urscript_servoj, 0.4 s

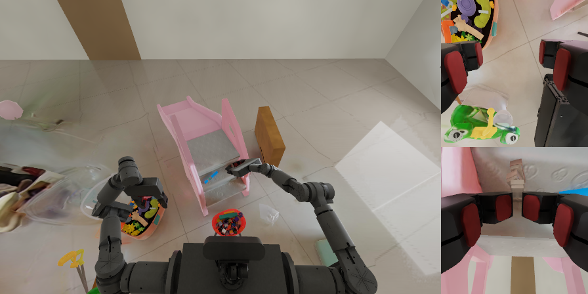R joints -4 99 101 34 23 16 131, 748 -36 399, 54 36 -76, -56 83 0, 3. L joints -149 -61 126 -112 -72 133 -66, 384 441 520, 1 2 -100, 1 -100 -2, 106. Camera -65 25 1623, 63 2 -77, 2 -100 -1
servoj([-0.0670, 1.7365, 1.7622, 0.5997, 0.3954, 0.2869, 2.2885]) # right
rq_move(249) # right
servoj([-2.5965, -1.0652, 2.2038, -1.9609, -1.2514, 2.3219, -1.1462]) # left
rq_move(0) # left

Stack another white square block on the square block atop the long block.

servoj([-0.0656, 1.7399, 1.7524, 0.5908, 0.3964, 0.2948, 2.3001]) # right
rq_move(254) # right
